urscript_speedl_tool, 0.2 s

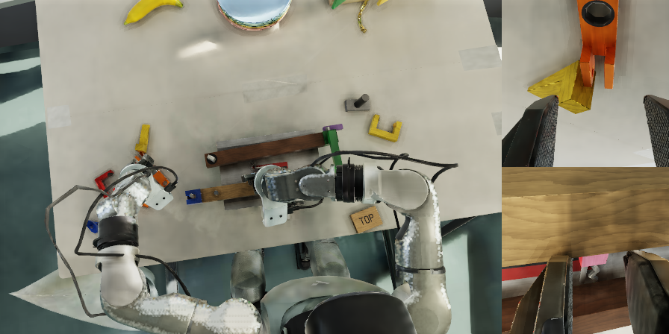R 15 742 97, -26 95 20, -95 -21 -22, 23. L -256 780 127, -22 86 46, -77 14 -62, 40. Camera 833, 0 99 16, 100 0 0

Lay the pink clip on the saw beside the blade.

speedl(in_tool([-0.004, 0.000, -0.011, 0.00, 0.00, 0.00]), a=5) # right
rq_move(163) # right
speedl(in_tool([0.000, 0.000, 0.000, 0.00, 0.00, 0.00]), a=5) # left
rq_move(125) # left
